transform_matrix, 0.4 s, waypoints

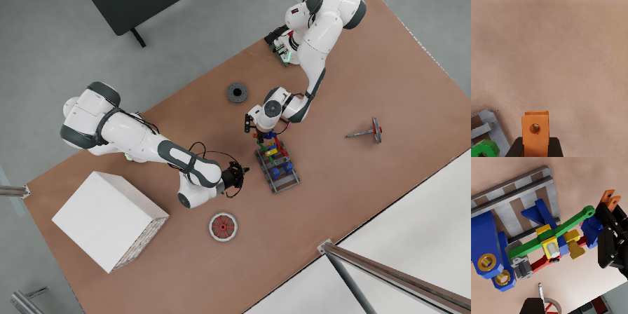R 430 -135 254, 3 79 -61, -86 33 38, 0. L 304 38 115, -2 -9 -100, -80 59 -3, 19. Camera 547 -258 1466, -16 9 -98, 56 83 -1
right matrix: -0.509 -0.860 0.031 0.430 -0.517 0.335 0.788 -0.135 -0.688 0.385 -0.615 0.254; gripper: 0.000
left matrix: -0.594 -0.804 -0.023 0.304 -0.800 0.593 -0.088 0.038 0.084 -0.034 -0.996 0.115; gripper: 0.019

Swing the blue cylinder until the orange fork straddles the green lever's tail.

right matrix: -0.509 -0.860 0.031 0.429 -0.517 0.334 0.788 -0.135 -0.689 0.385 -0.615 0.254
left matrix: -0.438 -0.897 -0.058 0.316 -0.892 0.442 -0.096 0.041 0.112 0.010 -0.994 0.119; gripper: 0.000
